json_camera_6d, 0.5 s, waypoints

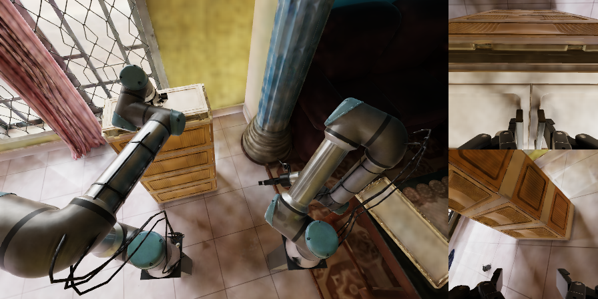R 217 188 1234, -80 19 56, 58 4 82, 68. L -305 -197 951, -12 6 99, -97 20 -13, 37. Camera 1628, 0 -54 -84
{"right": {"position": [0.217, 0.188, 1.234], "rotation": [-0.135, -0.981, 0.139, 0.578, 0.036, 0.815], "gripper": 0.068}, "left": {"position": [-0.305, -0.197, 0.951], "rotation": [0.210, 0.977, -0.033, -0.971, 0.204, -0.125], "gripper": 0.037}}

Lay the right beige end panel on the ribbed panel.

{"right": {"position": [0.217, 0.188, 1.234], "rotation": [-0.135, -0.981, 0.139, 0.579, 0.036, 0.814], "gripper": 0.068}, "left": {"position": [-0.303, -0.185, 0.969], "rotation": [0.208, 0.977, -0.035, -0.971, 0.202, -0.125], "gripper": 0.064}}
